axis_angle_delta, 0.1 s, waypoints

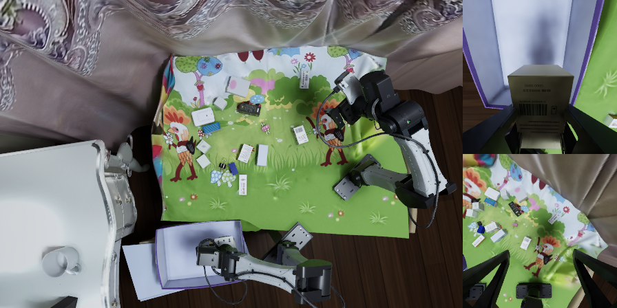R 276 -239 327, 50 -1 -86, -1 -100 0, 98. L 182 357 65, 8 10 -99, 80 -60 0, 43. Camera 335 159 1288, 6 -6 -100, -70 -71 0

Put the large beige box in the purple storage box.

right position: 0.0 0.0 0.0
left position: -2.2 1.0 -4.8; rotation: -0.13 0.42 -0.90 6.8; gripper: 3.7
